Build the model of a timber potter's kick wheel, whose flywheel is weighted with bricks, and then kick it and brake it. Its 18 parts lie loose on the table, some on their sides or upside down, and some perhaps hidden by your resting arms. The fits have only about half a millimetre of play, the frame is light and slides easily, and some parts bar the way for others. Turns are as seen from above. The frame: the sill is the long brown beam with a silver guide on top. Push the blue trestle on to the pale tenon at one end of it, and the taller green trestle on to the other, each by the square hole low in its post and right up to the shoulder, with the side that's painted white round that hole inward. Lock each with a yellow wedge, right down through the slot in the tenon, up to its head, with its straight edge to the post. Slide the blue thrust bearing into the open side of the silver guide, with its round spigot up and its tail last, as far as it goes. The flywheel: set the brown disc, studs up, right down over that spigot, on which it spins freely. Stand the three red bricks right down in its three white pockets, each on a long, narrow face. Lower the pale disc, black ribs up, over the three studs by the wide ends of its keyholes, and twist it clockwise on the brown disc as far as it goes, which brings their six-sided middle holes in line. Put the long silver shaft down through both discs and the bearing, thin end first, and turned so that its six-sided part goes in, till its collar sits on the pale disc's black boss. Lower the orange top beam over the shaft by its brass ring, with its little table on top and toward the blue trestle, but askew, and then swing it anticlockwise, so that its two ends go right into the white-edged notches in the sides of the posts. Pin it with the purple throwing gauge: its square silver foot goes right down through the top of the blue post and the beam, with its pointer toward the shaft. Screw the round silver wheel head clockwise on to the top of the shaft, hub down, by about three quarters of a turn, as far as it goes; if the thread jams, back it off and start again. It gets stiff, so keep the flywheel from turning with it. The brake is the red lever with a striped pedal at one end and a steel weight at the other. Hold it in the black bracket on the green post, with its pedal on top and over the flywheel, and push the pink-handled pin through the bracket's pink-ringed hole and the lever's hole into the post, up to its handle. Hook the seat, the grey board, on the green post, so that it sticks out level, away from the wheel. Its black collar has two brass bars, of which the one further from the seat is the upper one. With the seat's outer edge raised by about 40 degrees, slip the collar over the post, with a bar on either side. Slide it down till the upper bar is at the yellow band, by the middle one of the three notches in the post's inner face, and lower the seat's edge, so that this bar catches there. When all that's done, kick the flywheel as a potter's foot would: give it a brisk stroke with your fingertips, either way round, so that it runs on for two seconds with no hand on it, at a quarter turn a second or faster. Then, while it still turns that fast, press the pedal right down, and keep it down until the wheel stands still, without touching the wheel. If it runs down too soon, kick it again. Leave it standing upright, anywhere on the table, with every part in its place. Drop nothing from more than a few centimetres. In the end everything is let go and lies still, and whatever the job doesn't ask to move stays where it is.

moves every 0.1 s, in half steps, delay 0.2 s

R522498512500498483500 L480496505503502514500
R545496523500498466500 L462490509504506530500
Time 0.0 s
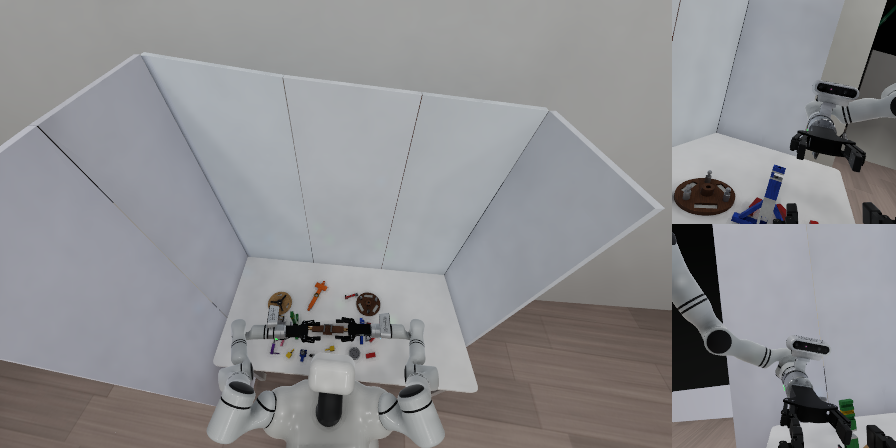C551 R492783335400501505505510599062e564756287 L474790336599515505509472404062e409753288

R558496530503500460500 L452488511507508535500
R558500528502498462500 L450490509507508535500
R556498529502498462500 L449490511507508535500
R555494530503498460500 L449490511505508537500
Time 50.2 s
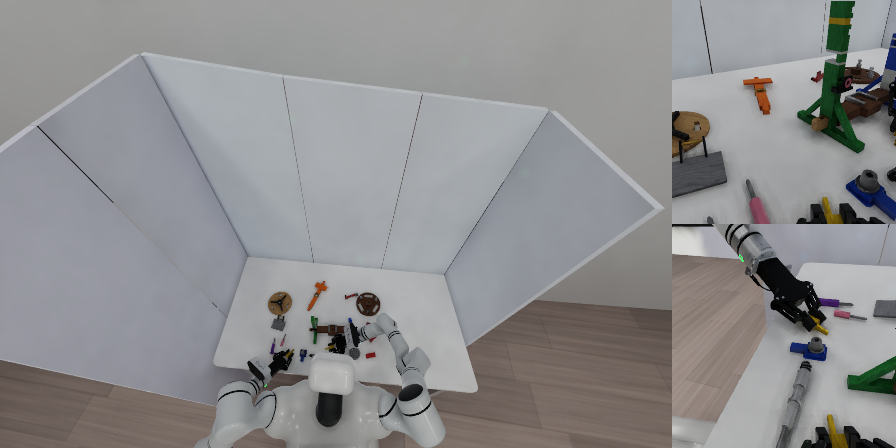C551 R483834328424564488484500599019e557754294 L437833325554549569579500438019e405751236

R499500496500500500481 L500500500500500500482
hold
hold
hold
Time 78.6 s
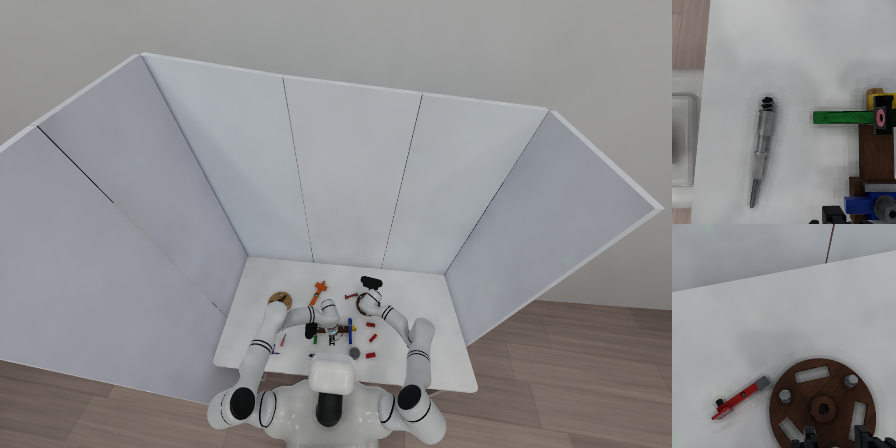C551 R533822376507594532596503471040e563734312 L487823336499600498501502600000e441718323

R497508508500498497500
R497504503
hold
hold
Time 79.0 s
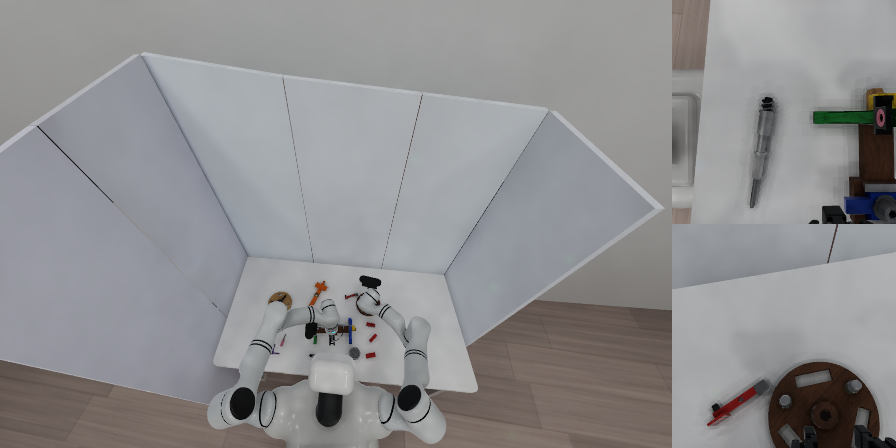C551 R533824378509594532596501472040e560734313 L487823336499600498501502600000e441718323

hold
R501514507
R503528511
R501530510
R497522508
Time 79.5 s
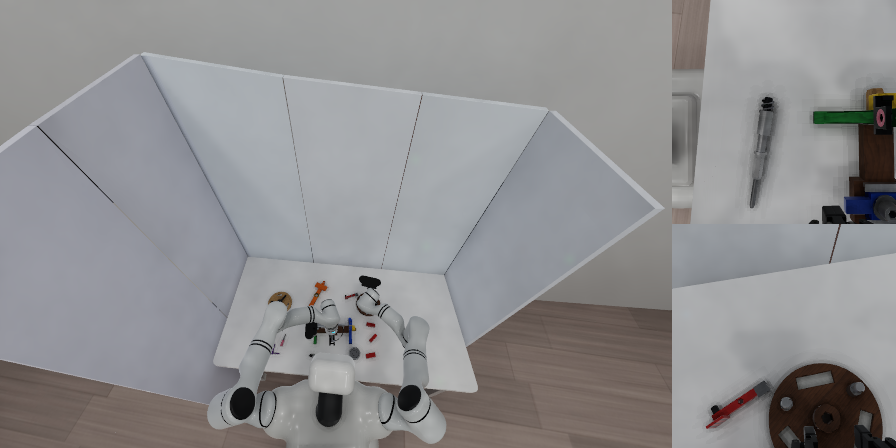C551 R534827379509594532596500472040e558735313 L487823336499600498501502600000e441718323

R496512504
R497510503
R499512504
R501514504
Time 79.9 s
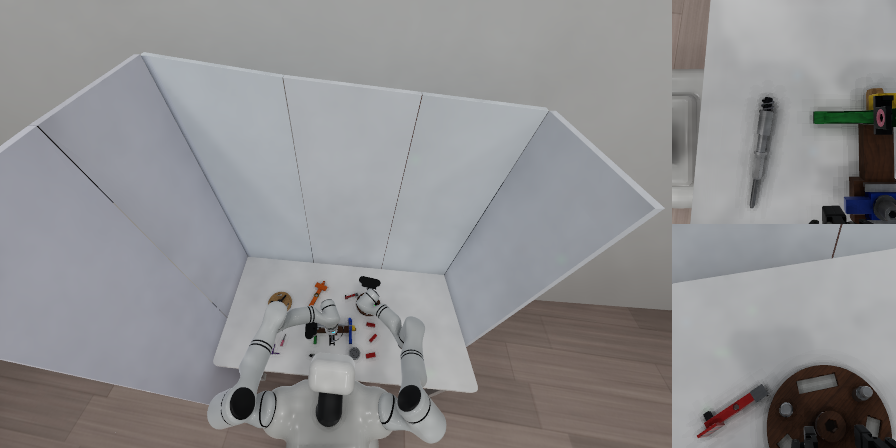C551 R534830381509594532596500472040e555736313 L487823336499600498501502600000e441718323

R499514504
R499512504
R497508503
R499504501500500500492
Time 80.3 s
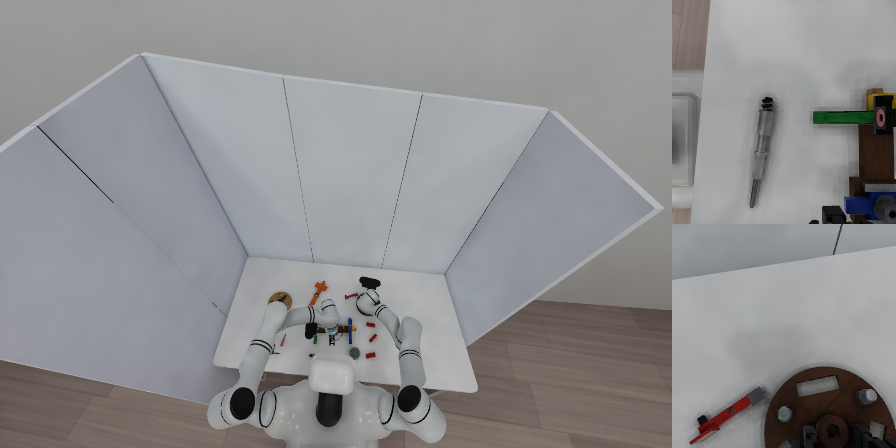C551 R534833381509594532596500472040e553736313 L487823336499600498501502600000e441718323

R499502501500500500492
R497500500500500500462
R497500500501500501466
R497500500501500501473
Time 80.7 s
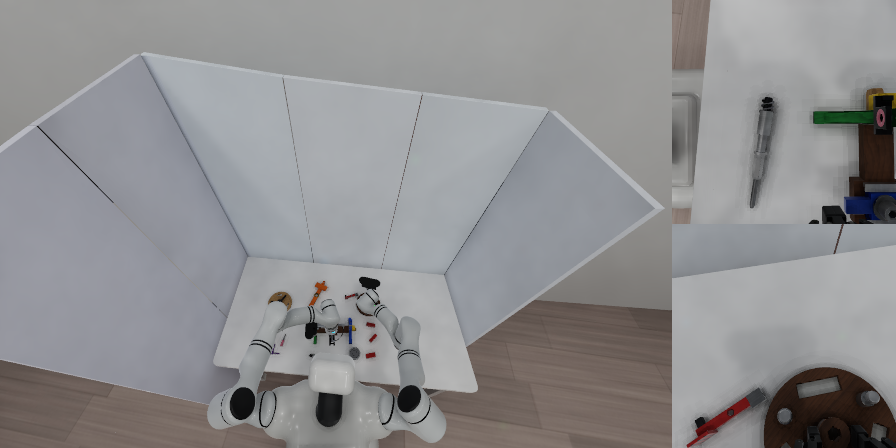C551 R534834382509594532596500472028e552736313 L487823336499600498501502600000e441718323

R503502500500500500473
R504500499500500500473
hold
hold
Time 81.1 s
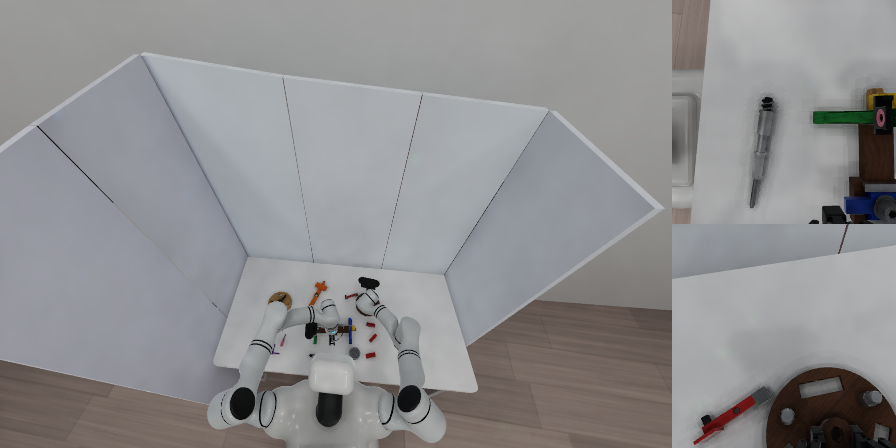C551 R533834382508594533596501473028e552736313 L487823336499600498501502600000e441718323

hold
hold
L493482501504486493500
L486464500509472486500
L476458504510468485500
